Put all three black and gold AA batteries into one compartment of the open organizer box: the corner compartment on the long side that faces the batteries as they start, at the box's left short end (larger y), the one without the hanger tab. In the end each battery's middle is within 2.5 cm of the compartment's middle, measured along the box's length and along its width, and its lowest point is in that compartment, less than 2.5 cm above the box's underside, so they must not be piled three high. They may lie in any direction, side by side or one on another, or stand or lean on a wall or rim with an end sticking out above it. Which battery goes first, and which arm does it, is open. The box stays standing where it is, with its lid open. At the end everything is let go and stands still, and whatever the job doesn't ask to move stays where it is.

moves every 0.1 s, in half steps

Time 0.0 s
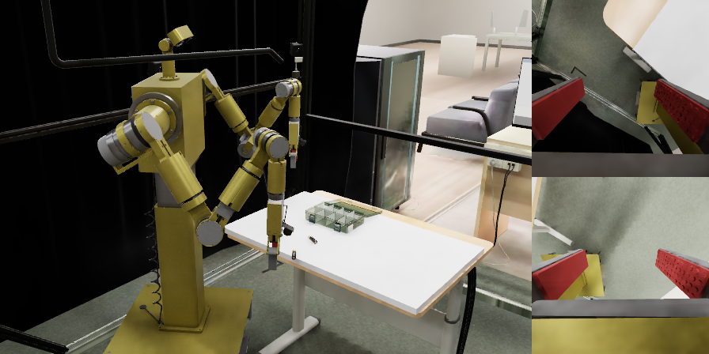C520 R506688586497600500489499401085e462658581 L530688803501600501490501401085e486658818

R506502519502510500463
R512502537502522498464
R518506560504540498474
R524508578508554499494
R522508580510560501506e511506565
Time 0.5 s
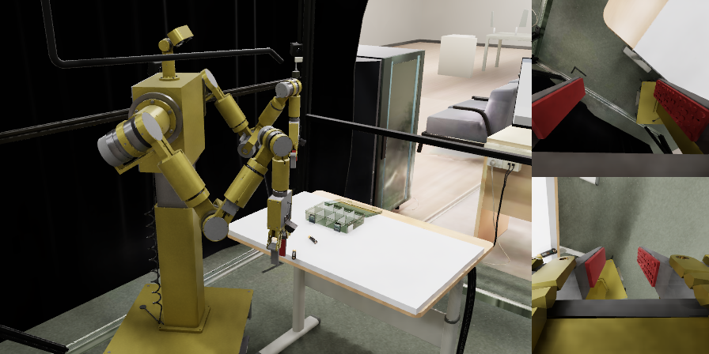C520 R510690600498600504454503411045e464660593 L530688803501600501490501401085e486658818

R522508580510566501500e507504564
R522508574508566501500
R522508574508566503500
R522508576511566505500
R520508576511566505500e497500549
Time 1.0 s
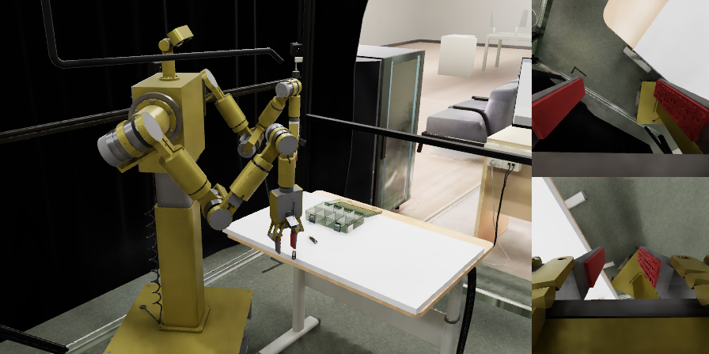C520 R516692618501599511412506453046e465660611 L530688803501600501490501401085e486658818

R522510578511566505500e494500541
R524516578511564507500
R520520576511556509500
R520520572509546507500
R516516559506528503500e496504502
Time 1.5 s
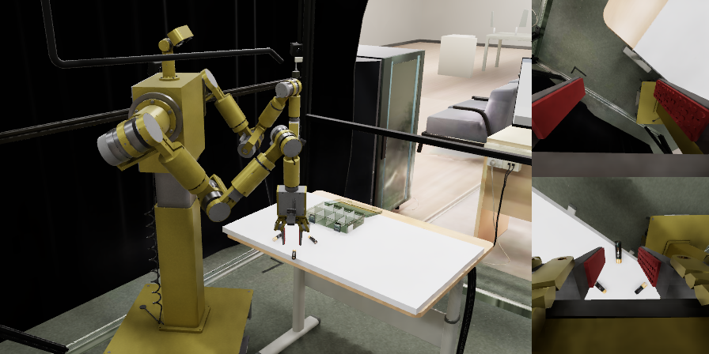C520 R522698641503598520401501512046e462659625 L530688803501600501490501401085e486658818

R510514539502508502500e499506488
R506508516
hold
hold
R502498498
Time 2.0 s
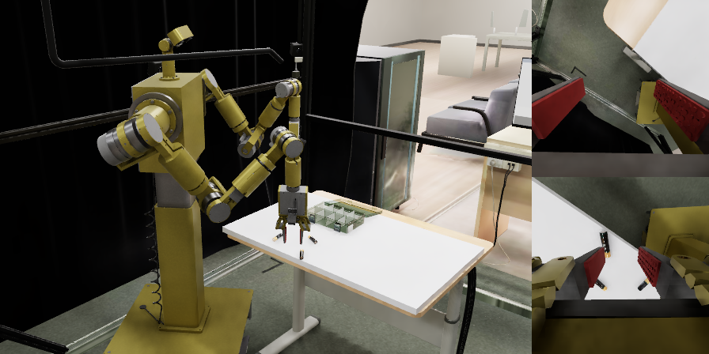C520 R523699645503598520401500514046e462660624 L530688803501600501490501401085e486658818

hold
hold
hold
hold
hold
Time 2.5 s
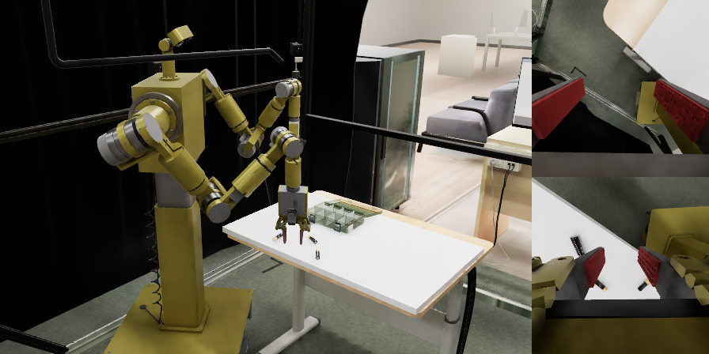C520 R523699644503598520401500514046e463659624 L530688803501600501490501401085e486658818

hold
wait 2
R524498500
R548498501500502498500
R568498501
R582498500500504500500e553454448
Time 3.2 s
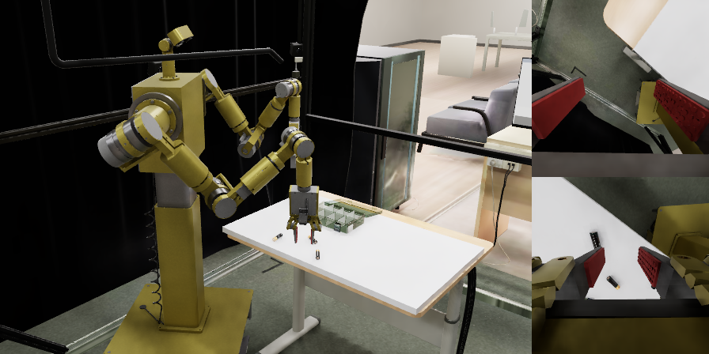C520 R534699646504598521401500516046e468655621 L530688803501600501490501401085e486658818

R570496499e550456441
R553498490
R526500495
R506498497
hold
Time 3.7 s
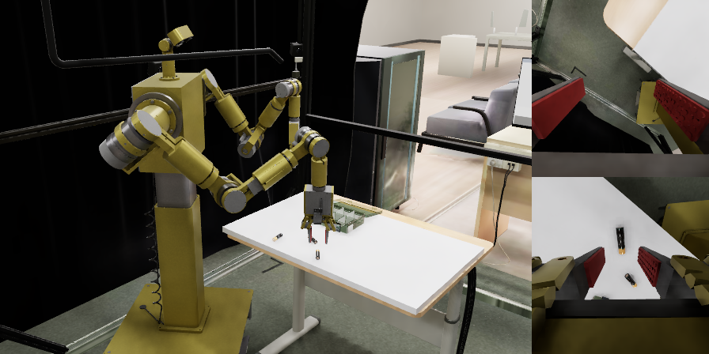C520 R544699645504598520402501517046e475648614 L530688803501600501490501401085e486658818

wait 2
R500518498500494500500
R500538498500490500500
R500546498500492500494
R500548502500492500494e498508460
R498536502500496502495e501504456
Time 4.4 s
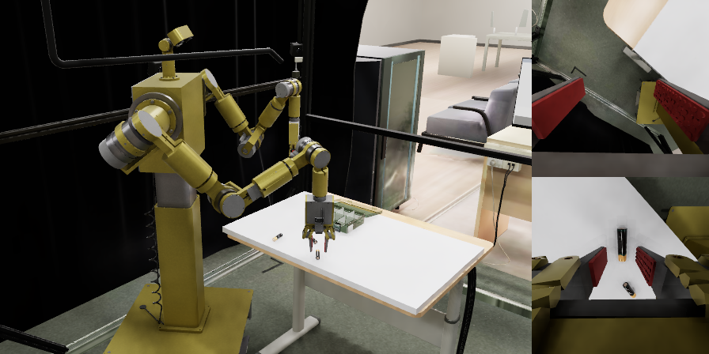C520 R544708646503598521400501509040e474650609 L530688803501600501490501401085e486658818

R501526494
R502514500500500500468
R498504500500500500468
R500500500500500500479e504498479
R500500500500500500495e504496479
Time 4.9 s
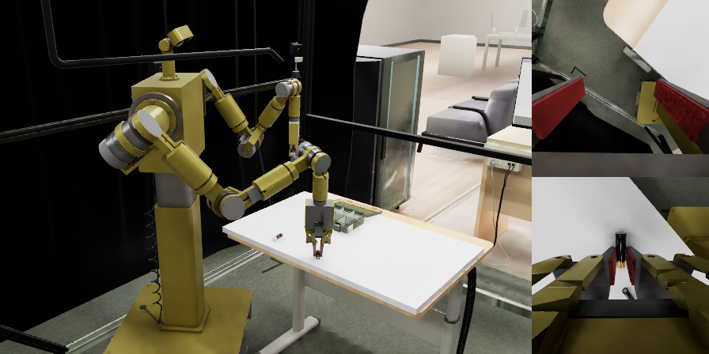C520 R544711646502598521400500509013e474650606 L530688803501600501490501401085e486658818

R499502494498500500495
R500500498500500500495
R500500500500500500504
hold
hold
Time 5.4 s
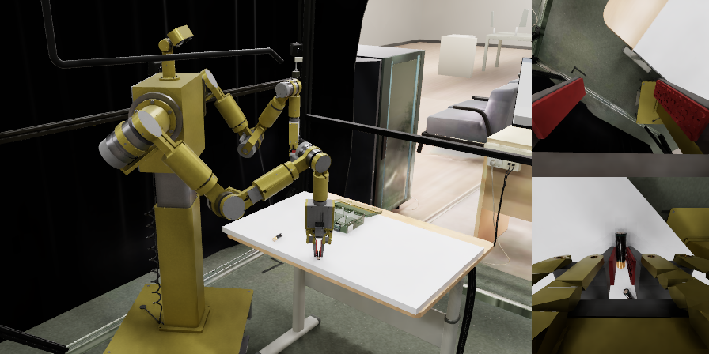C520 R544711645503598521400501509013e474650605 L530688803501600501490501401085e486658818

R500500500500500500490
hold
R500500500500500500504
R501476506
R501452512
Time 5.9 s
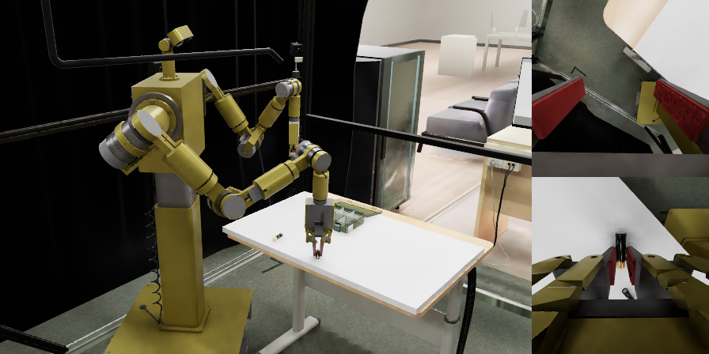C520 R544709645502598520400500510013e475649605 L530688803501600501490501401085e486658818

R504426522504510496500
R505406532507518493490e514480499
R507422568511522491490e511486509
R510442595511526491504
R508474614515528490500
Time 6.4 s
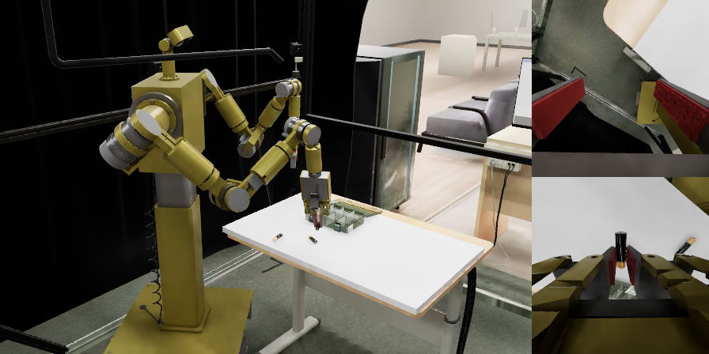C520 R546690662514595527405505531013e477646611 L530688803501600501490501401085e486658818

R509496626517528490500
R503506628519528492500e481522534
R503504628521528492500e482518524
R504508616517526494500
R504506618518524496500
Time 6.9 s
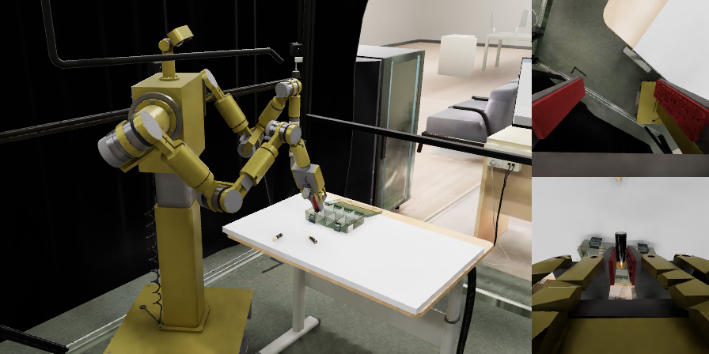C520 R549690693529588537417505555013e471652622 L530688803501600501490501401085e486658818

R503504604514518497500e497496528
R501504590510512497500e515482505
R505504564506506497490
R503502544
R500500524500502500504e516482496
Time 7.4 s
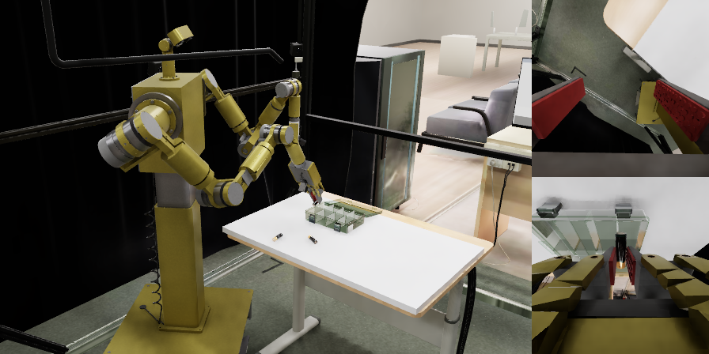C520 R549691715535584541423501564013e472649628 L530688803501600501490501401085e486658818

R501500506e509490493
hold
hold
R500500500500500500490
R499510506e498502500
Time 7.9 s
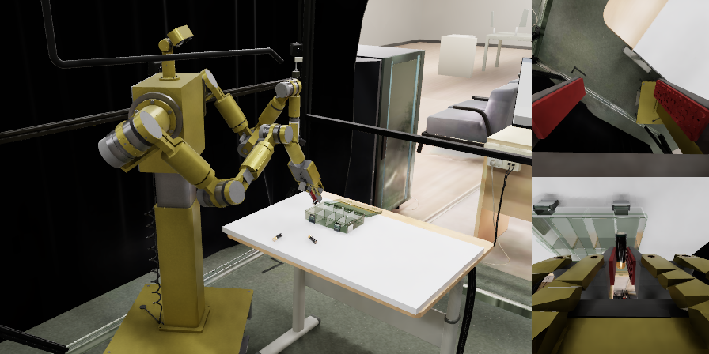C520 R549690716536584541424501564013e473648627 L530688803501600501490501401085e486658818

R498532518502504502504e494506503
R498536518500506502500e494506505
R497518506e496504502
R498504500
R500500500500500498490
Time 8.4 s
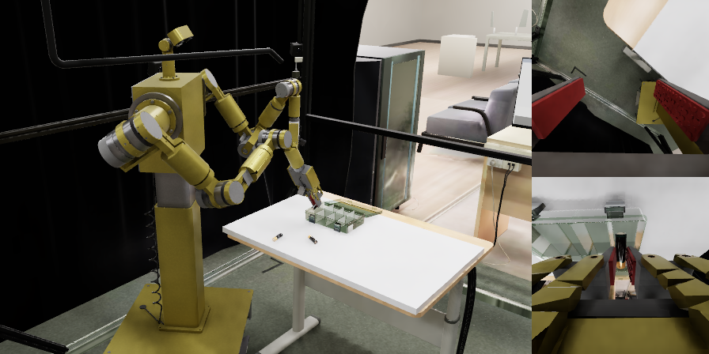C520 R549696718536584540425500567013e473648628 L530688803501600501490501401085e486658818

hold
R500502500500500500504
hold
hold
hold
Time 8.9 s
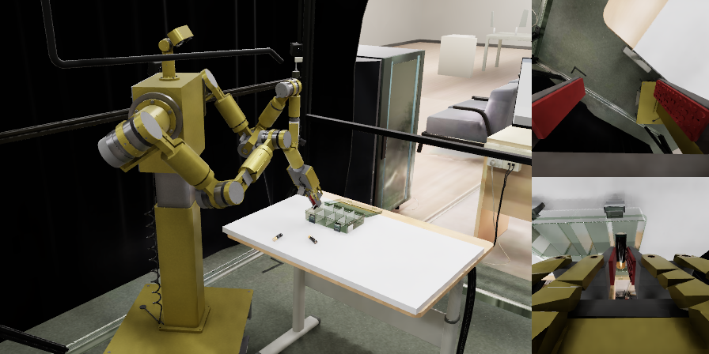C520 R549696718537584540425501567013e472649628 L530688803501600501490501401085e486658818

R498510504502500500490
R497522506
R498526504500500500504
R500526502e509496485
R500526498e510496483
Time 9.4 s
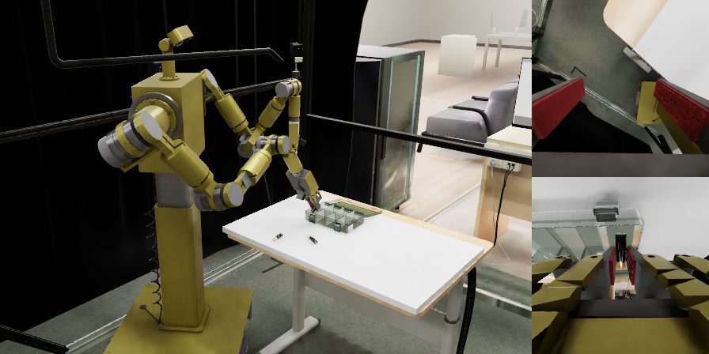C520 R549701720537583541425500567013e472650626 L530688803501600501490501401085e486658818

R503526494
R502524498500500502490
R502522498
R502514498500500500514
R502508498
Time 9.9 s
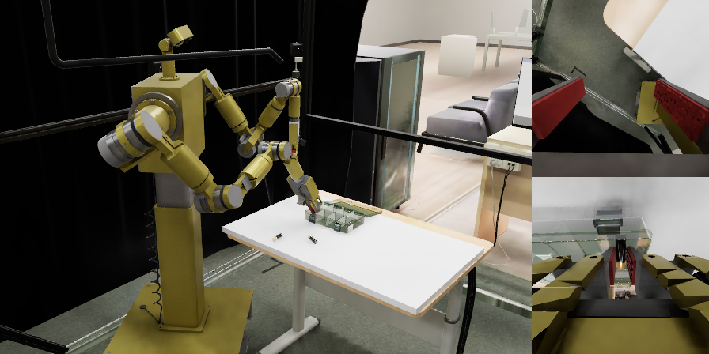C520 R549706720536583541426499567018e472651625 L530688803501600501490501401085e486658818

hold
R500500500500500500494
R500500500500500500492
R500500500500500500494
hold
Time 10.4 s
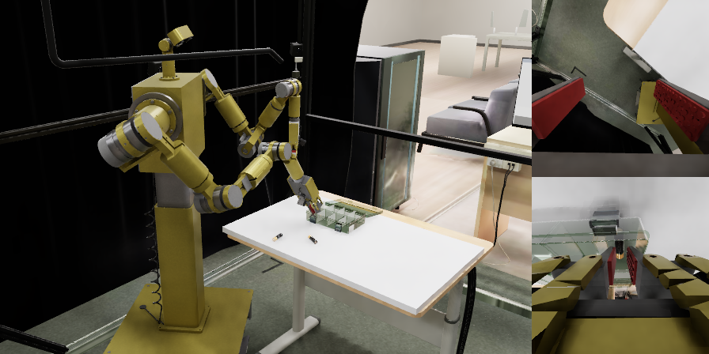C520 R549706719536583541425499567015e472651625 L530688803501600501490501401085e486658818

hold
hold
R500478500
R500454500
R498438478492488499533
R494432458484476500533
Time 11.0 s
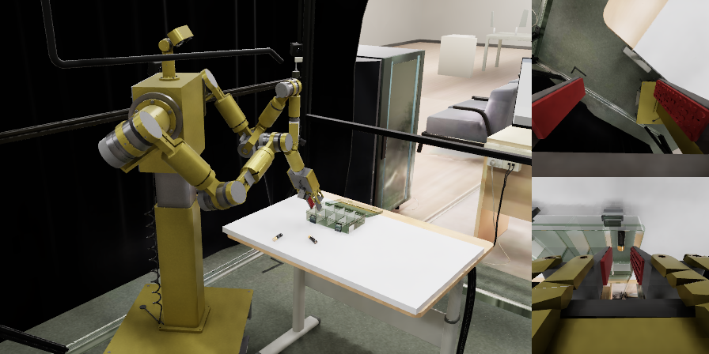C520 R548697716533586539421502562034e475646624 L530688803501600501490501401085e486658818

R496454442480464500523
R493480428476454500505
R492494426476454502500
R493498432478454502500
R495498432482452504500e527450471
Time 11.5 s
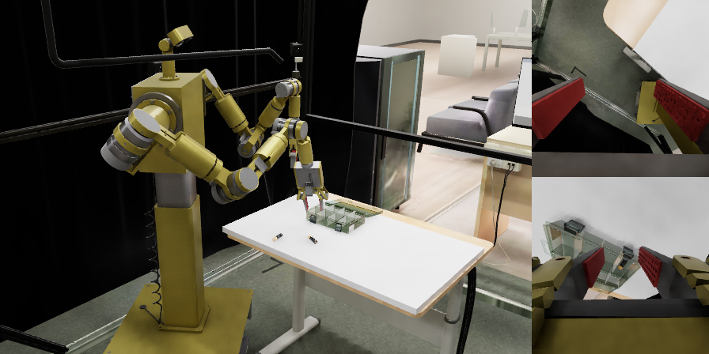C520 R545694698515594531402510519047e484633616 L530688803501600501490501401085e486658818

R493500434483452506500e524448477
R493502430484452506500
R491504431487452507500
R493512428489456507500
R491518431491460507500
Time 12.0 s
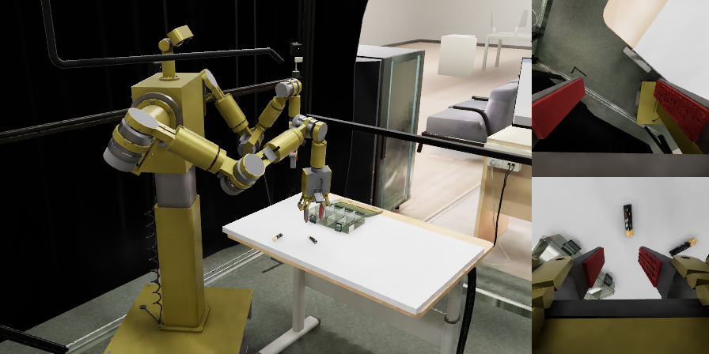C520 R542696679497598521404503471047e489623612 L530688803501600501490501401085e486658818

R492516445495474507500
R496514458498488504500
R498508480
R500502496
R500500500
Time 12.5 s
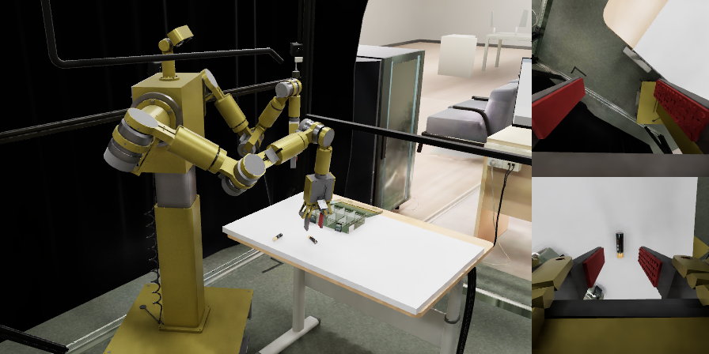C520 R542699671493598518407500464047e489622609 L530688803501600501490501401085e486658818

hold
R501518506
R501536512500502500500
R497544510500504500493
R497548508500502500493
R497538506500500500494
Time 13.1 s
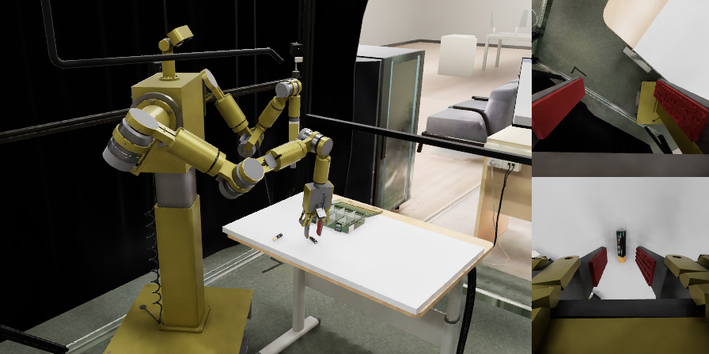C520 R541708674493598519406500465040e488626611 L530688803501600501490501401085e486658818

R496526504
R500514500500500500468
R500504500500500500468
R500502500500500500479
Re497508506
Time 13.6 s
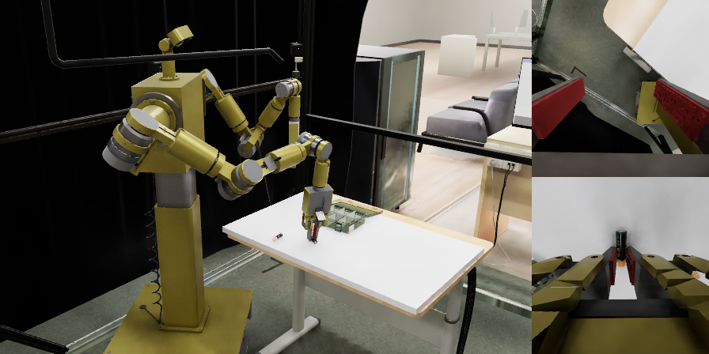C520 R541711674493598519407500465013e487627612 L530688803501600501490501401085e486658818

hold
hold
R500500500500500500504
hold
R500476504500502500500
R501452508500506500500
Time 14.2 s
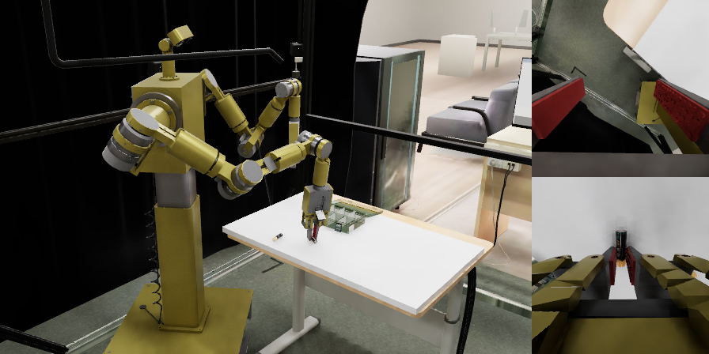C520 R541708674493598519406500466013e487628612 L530688803501600501490501401085e486658818

R508432521505528493500
R509420533509546489500
R511442551513550491500
R515466567515554490500
R514486573517552492500
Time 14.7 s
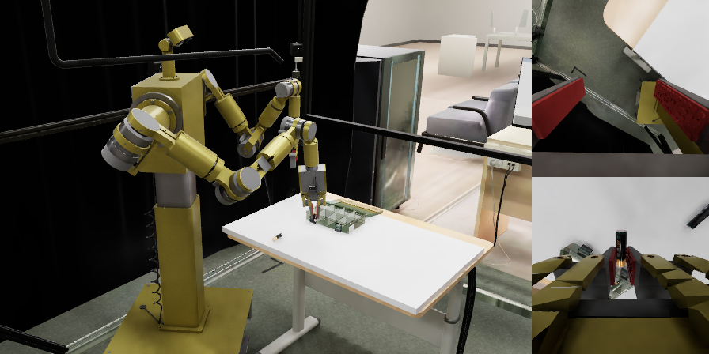C520 R545693687512595528401509513013e485633610 L530688803501600501490501401085e486658818

R514500573519550494500
R514506573522552496500
R512504577524550496500
R510506579526546499500
R512508579526542499500
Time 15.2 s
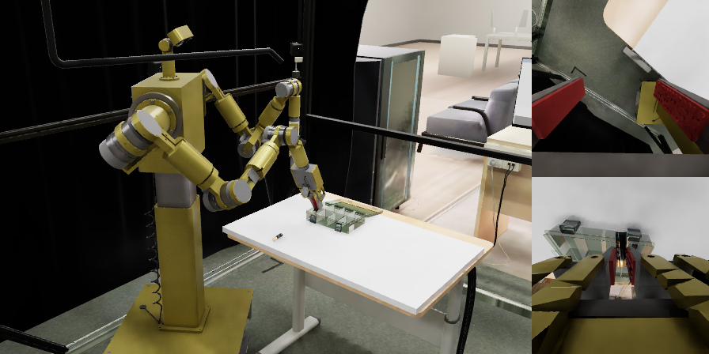C520 R550693708532586538419504559013e478644618 L530688803501600501490501401085e486658818

R509506563516526498500e487510531
R507504550508512499500e500492524
R504502524504506500500
R501500506
hold
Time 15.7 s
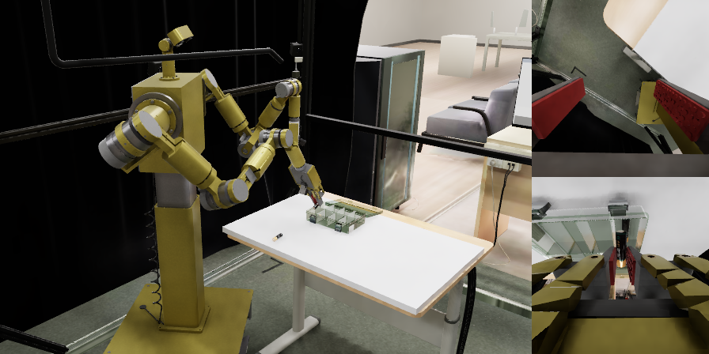C520 R551694717537584540426500567013e476646623 L530688803501600501490501401085e486658818

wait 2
R496508504
R493516511
R493522513498500502500
R493522513
R495522509
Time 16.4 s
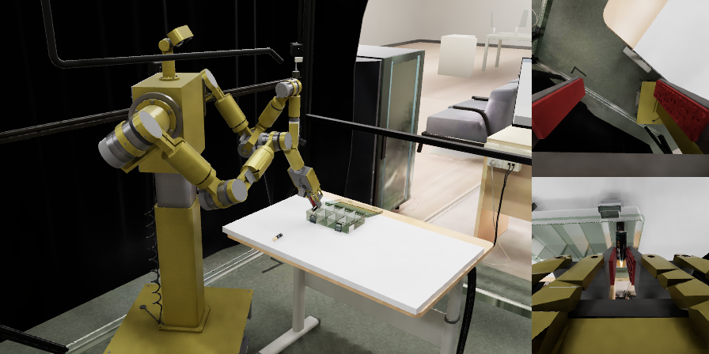C520 R549699719536584540426500567013e475646625 L530688803501600501490501401085e486658818

R496524504
R496524504
R494522505
R496514502500500500514
R498506500
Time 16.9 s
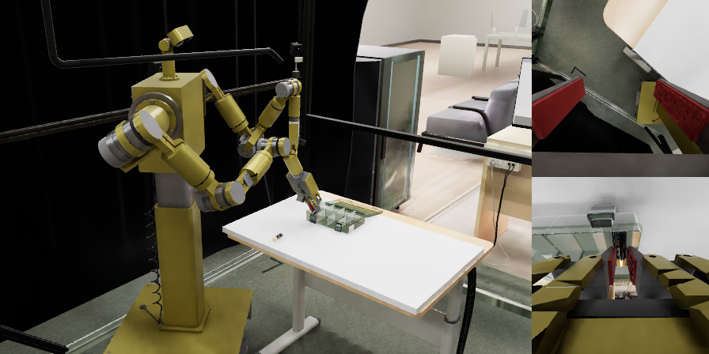C520 R549703720536584540425500567019e473648625 L530688803501600501490501401085e486658818

hold
R500500500500500500493
R500500500500500500492
R500500500500500500494
hold
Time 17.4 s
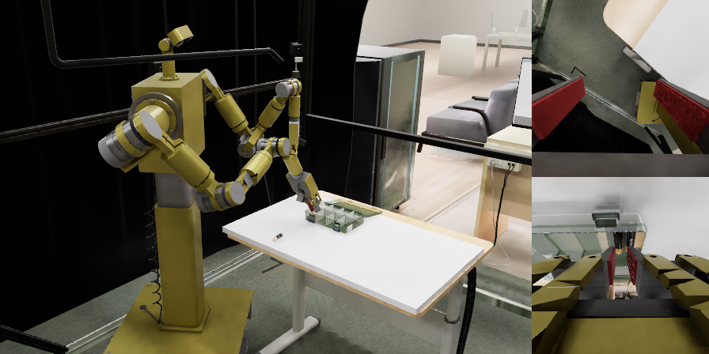C520 R548704720536584540425500567015e474648625 L530688803501600501490501401085e486658818

hold
R505478493
R511456487
R490446465496498502533
R468446443490496505533
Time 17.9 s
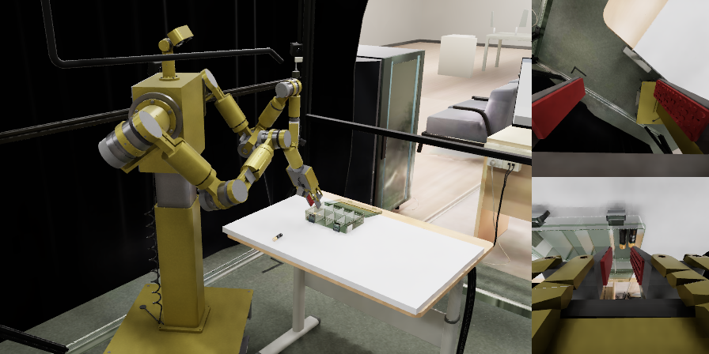C520 R547695715534586538425500566034e475646623 L530688803501600501490501401085e486658818

R444470427487494507523
R423494419483492512505
R415502420483490514500
R417502420483490514500
R419506420483492514500
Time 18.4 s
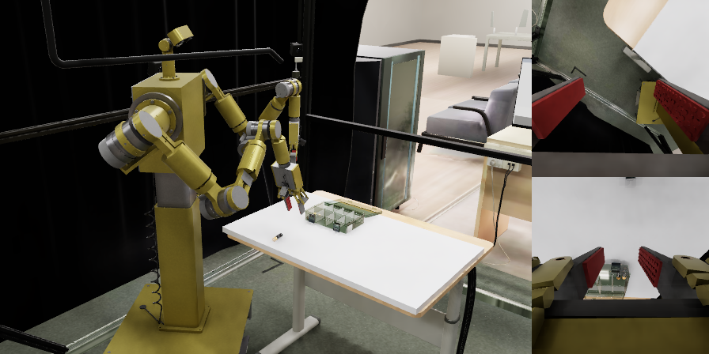C520 R526693693521594526420501560047e476648613 L530688803501600501490501401085e486658818

R424510423483492512500
R437516432487494509500
R448520441491496509500
R461518454494498505500e474530487
R470514467498498502500e471534493
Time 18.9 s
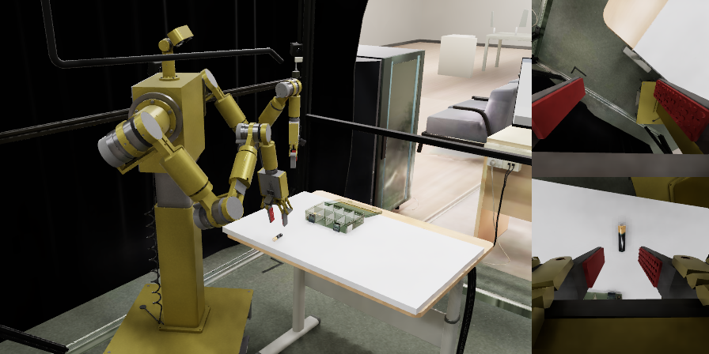C520 R511697677512598517417500556047e472654607 L530688803501600501490501401085e486658818

R483508488
R498502498
hold
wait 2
R504520502500502500500
R509538505498504500500
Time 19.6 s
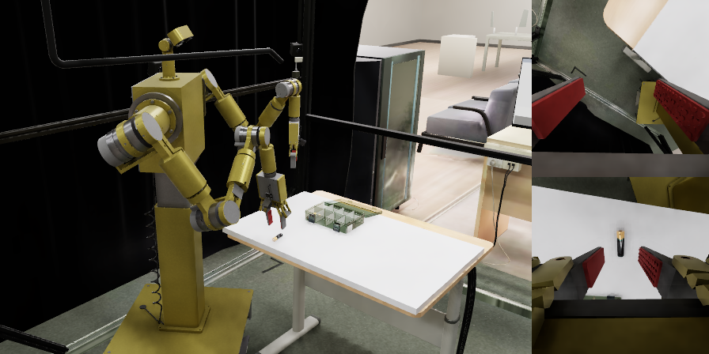C520 R510701676512598518418500557047e470657606 L530688803501600501490501401085e486658818

R506548503498504500493
R505550506500502500493e471528509
R502540502500500500494e473528513
R498528504
R498516502500500500468
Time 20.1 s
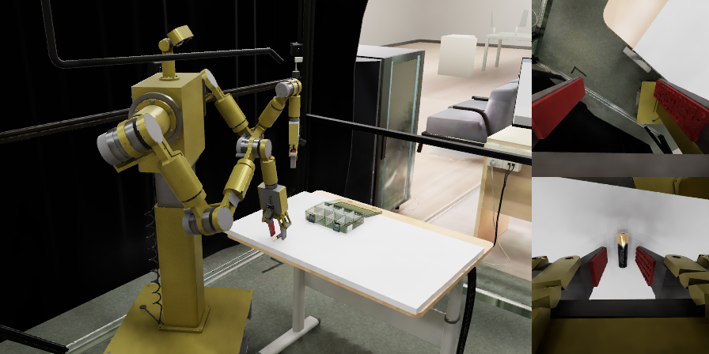C520 R511711677513598517419500558034e465661607 L530688803501600501490501401085e486658818

R500506500498500500468
R500500498500500500479e493506511
R500500500e491508509
R498502500500500502495
R500500500500500500495
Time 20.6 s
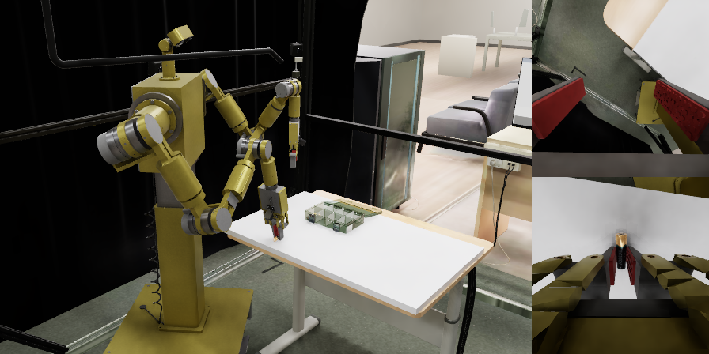C520 R512711677513598517419501558013e464662608 L530688803501600501490501401085e486658818

R502500500500500500504
hold
hold
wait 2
R502478504
R507456507
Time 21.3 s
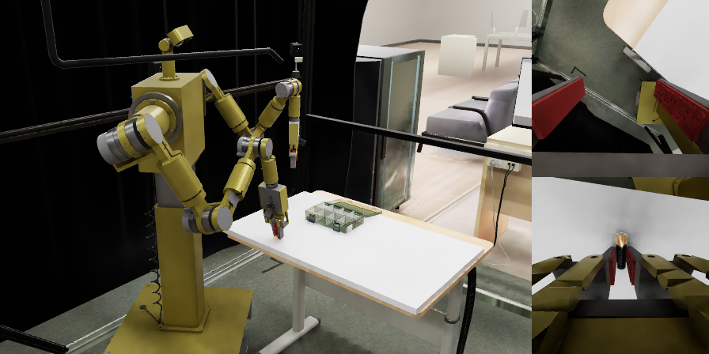C520 R512709677512598516418500558013e465661610 L530688803501600501490501401085e486658818

R518432518505502493500
R527416525509506491500
R548436551513506489500
R570458575517506486500
R577482581519506486500
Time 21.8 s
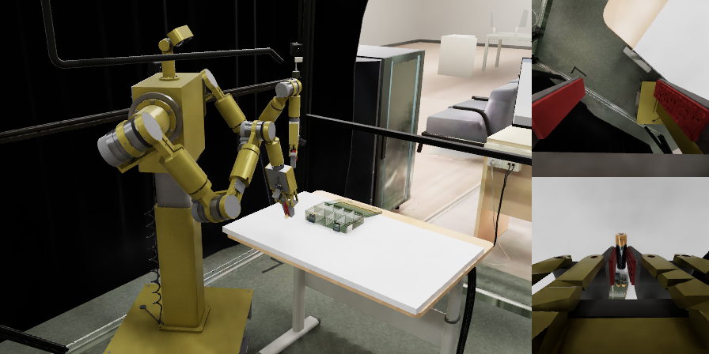C520 R522693688521594525421501561013e470655616 L530688803501600501490501401085e486658818

R581500582518508484500e511486511
R576506579517508486500e513484511
R574506575515506488500
R565506566511504491500
R554504555509504493500
